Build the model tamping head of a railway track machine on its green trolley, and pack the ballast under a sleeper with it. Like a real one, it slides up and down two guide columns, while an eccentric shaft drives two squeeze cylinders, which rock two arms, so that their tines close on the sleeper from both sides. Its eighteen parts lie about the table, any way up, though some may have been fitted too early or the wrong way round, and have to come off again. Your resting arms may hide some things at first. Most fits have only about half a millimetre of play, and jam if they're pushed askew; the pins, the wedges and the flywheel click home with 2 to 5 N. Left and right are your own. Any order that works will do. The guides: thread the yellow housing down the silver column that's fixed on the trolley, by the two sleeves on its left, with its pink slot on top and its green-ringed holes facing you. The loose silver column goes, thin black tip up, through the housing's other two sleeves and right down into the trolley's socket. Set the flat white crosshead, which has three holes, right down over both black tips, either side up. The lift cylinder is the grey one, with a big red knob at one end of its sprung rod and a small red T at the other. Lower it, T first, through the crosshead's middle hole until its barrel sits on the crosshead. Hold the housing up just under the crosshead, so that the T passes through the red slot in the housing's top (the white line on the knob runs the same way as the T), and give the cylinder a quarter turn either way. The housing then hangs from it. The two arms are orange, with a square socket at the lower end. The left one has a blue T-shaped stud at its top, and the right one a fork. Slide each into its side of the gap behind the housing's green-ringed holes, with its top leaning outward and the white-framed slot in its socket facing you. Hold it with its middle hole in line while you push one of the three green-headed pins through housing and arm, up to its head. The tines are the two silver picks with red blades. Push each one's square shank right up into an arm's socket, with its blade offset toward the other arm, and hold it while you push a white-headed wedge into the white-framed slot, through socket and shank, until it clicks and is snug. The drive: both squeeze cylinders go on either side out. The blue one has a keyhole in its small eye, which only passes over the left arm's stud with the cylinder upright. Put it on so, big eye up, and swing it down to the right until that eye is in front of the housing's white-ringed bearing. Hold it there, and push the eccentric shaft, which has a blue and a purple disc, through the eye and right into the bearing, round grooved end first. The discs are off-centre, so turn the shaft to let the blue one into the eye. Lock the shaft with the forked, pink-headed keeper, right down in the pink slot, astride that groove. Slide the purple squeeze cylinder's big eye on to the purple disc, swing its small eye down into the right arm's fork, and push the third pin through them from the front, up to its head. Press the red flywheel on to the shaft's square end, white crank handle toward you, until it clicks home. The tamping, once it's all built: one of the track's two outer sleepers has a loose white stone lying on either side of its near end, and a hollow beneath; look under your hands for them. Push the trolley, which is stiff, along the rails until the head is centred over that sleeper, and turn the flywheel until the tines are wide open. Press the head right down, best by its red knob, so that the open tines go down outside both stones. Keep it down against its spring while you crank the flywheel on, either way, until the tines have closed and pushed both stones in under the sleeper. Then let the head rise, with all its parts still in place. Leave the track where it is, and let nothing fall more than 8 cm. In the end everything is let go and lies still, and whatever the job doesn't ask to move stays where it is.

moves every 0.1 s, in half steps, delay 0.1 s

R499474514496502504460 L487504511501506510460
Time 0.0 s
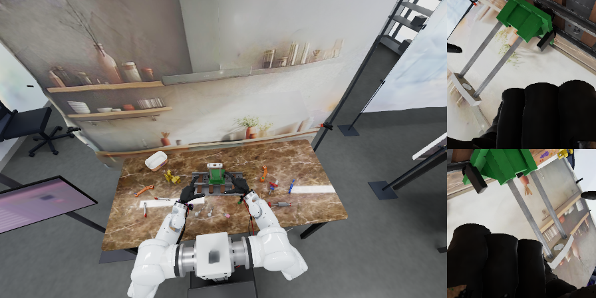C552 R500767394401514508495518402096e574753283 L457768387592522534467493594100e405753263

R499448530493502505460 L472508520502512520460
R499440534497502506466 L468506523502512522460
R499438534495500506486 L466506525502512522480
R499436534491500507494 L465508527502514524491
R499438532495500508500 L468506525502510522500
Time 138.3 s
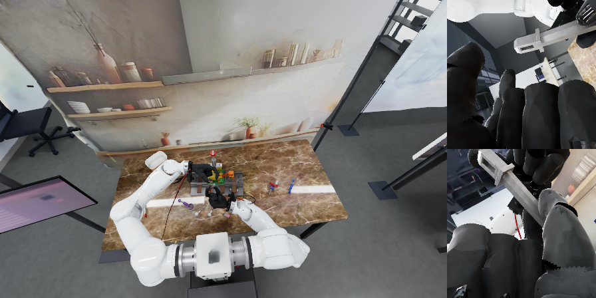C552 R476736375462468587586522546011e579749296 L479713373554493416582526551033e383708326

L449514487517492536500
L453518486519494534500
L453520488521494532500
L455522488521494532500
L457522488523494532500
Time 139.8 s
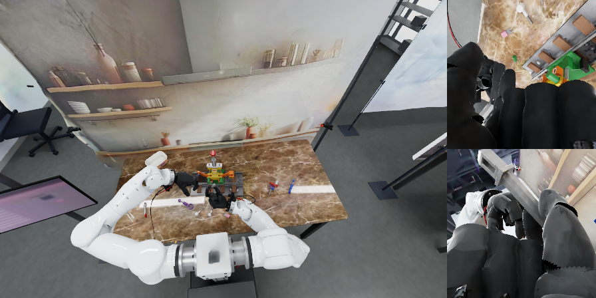C552 R476736375462468587586522546011e579749296 L449734365529581449551532580034e364693301

L482548482528514519500
L484550482528516519500
L484554480527518516500
L488554481527520514500
L490558481525520514500
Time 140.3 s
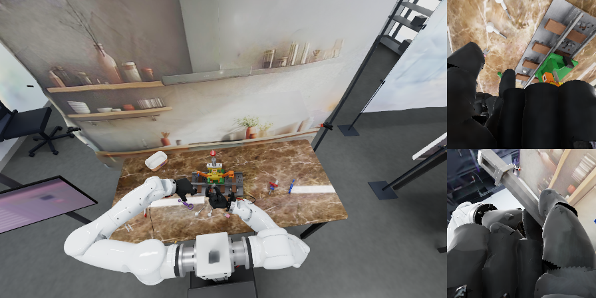C552 R476736375462468587586522546011e579749296 L444745363509596473558517580034e362694293

L492558481523522512500
L494560479523524510500
L494562481523526510500
L498566480521528510500
L498566480519528510500
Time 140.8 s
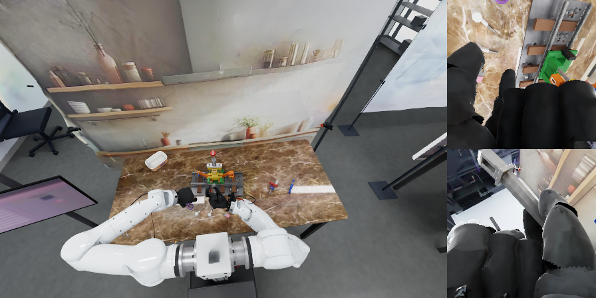C552 R476736375462468587586522546011e579749296 L442758361495600498573505568034e361695287

L502568480517530508500
L502568482516530505500
L503570484516530505500
L505570484516532505500
L509572485514534505500
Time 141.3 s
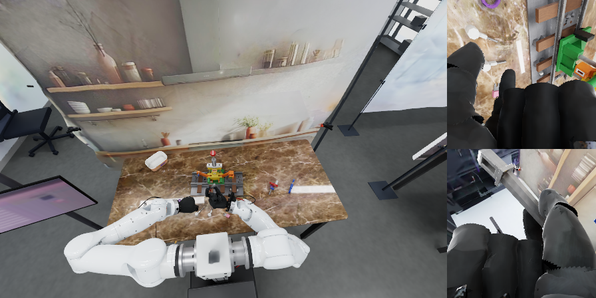C552 R476736375462468587586522546011e579749296 L443774359490598520589499545034e361698287

L509574487512534505500
L511568489510532503500e510536519
L511560489508526503500e511536515
L511550493506520501500
L507528495502512500500
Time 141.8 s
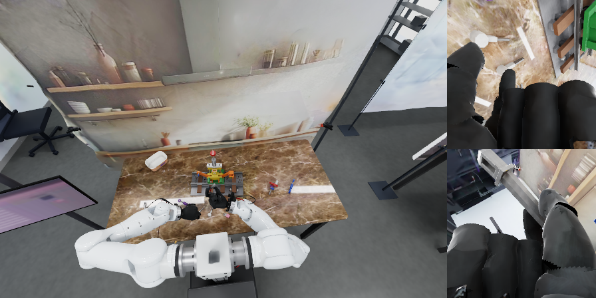C552 R476736375462468587586522546011e579749296 L446789357495594534598499519034e363705291

L505524494502510502500
L507524495502512502500
L507526495502510500500
L504522496502508500500
L503522494502508500500
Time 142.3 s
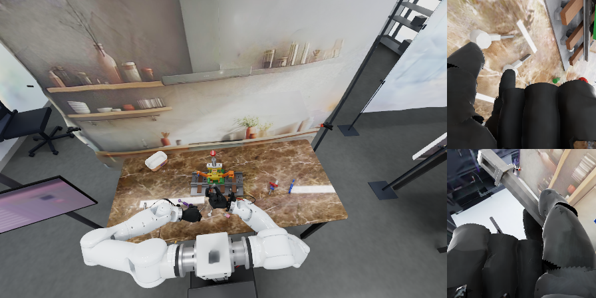C552 R476736375462468587586522546011e579749296 L447794357497593537600499509034e365708294

L503520494502508500500
L503520494500508502500
L505518494500508502500
L502512496
L500506498
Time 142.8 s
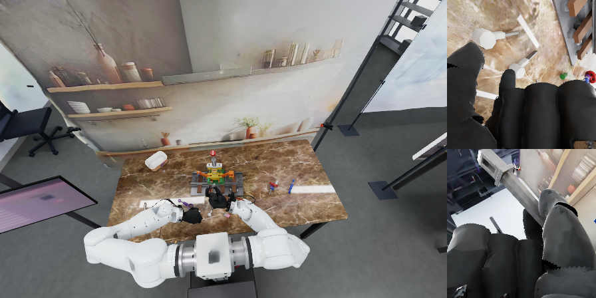C552 R476736375462468587586522546011e579749296 L448798356499592538600500502034e366710296

hold
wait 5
L500520504
L499534510500498500500
L497536508
L497530506500496500500
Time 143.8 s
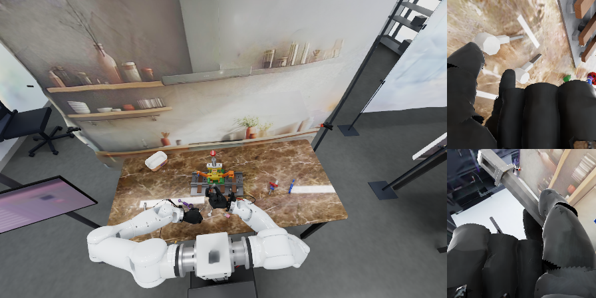C552 R476736375462468587586522546011e579749296 L448802357499592538600500503034e367712298

L497526506
L498522504
L500518504
L500512504
L500510502
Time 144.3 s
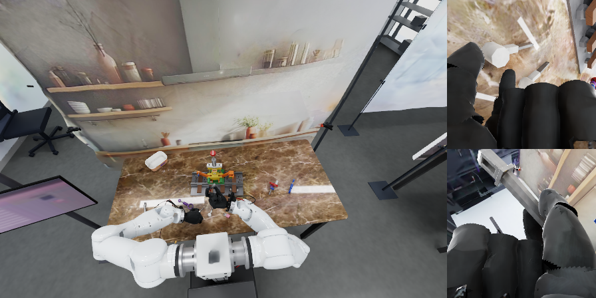C552 R476736375462468587586522546011e579749296 L448807359499592539600500504034e369715299

L500512504
L500516502
L500512502
L498506500
hold
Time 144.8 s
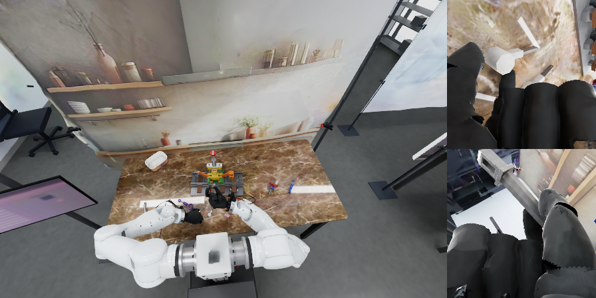C552 R476736375462468587586522546011e579749296 L448810359499592539600500504034e370716300

hold
hold
L500500500500500502465
L498500502500498502465
L500500502500498502486
L500500502500500500486
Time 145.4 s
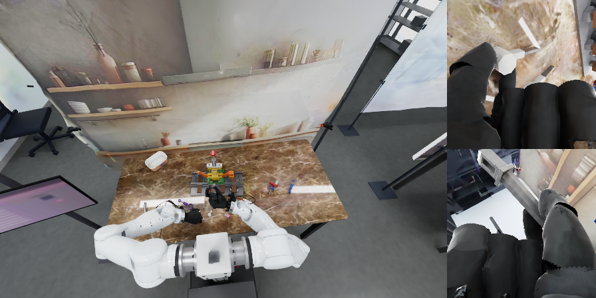C552 R476736375462468587586522546011e579749295 L448810359498592538600500504018e370716300

L500500500500500500486
hold
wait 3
R509528495492508497493
R515556491487516493493
R517572487483516490493
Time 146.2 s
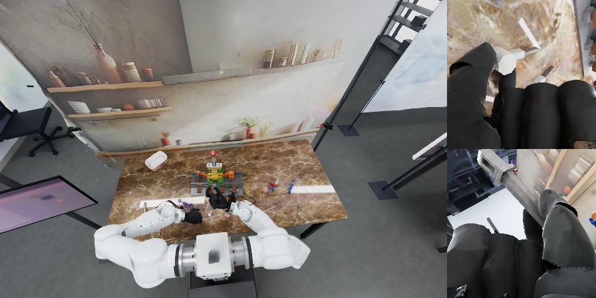C552 R477740375465471589588522542011e580749294 L448810359498592539600500505018e370716300

R518572500485516493493
R517572510485516493493
R515572513485516493493
R514570519487516493493
R512572525489516493493
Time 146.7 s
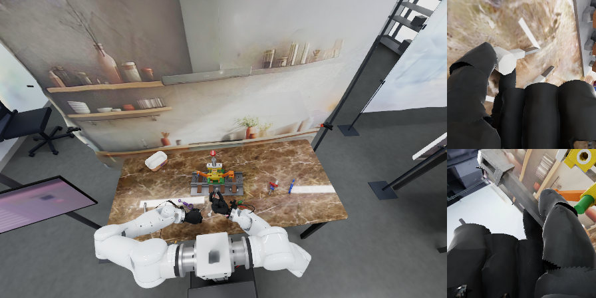C552 R481757376476485596594521526011e578750287 L448810359498592539600500505018e369716300

R512570527489514493493
R511568531489512493493 L506470505500496500490
R509564535489512493493 L513442507500494500490
R509562537488514495493 L519422516502492498490
R506562541490512495493 L534434525502484498490
